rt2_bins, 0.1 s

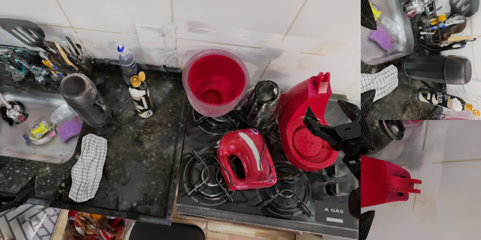R 578 -508 228, 88 31 -35, 33 -94 0, 95. L 274 334 186, 79 -21 -57, -28 -96 -3, 95. Camera 201 -132 953, 33 4 -94, 13 -99 0

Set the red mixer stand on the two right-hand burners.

0 123 126 139 128 129 128 0 128 128 128 128 128 128 0
